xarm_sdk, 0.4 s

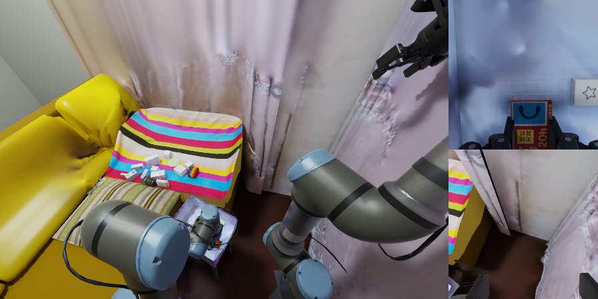R 365 -525 729, 48 -1 -87, -2 -100 0, 88. L 248 25 -54, -1 0 -100, 82 -57 -1, 35. Camera -111 -17 977, 70 -5 -71, -10 -99 -3
right.set_servo_cartesian([365.4, -524.6, 729.5, -180.0, -29.0, -0.9])
right.set_gripper_position(850)
left.set_servo_cartesian([248.4, 25.1, -53.6, -179.7, 0.1, 55.5])
left.set_gripper_position(343)

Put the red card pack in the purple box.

left.set_servo_cartesian([246.7, 23.6, -71.1, -179.6, 0.1, 55.6])
left.set_gripper_position(342)
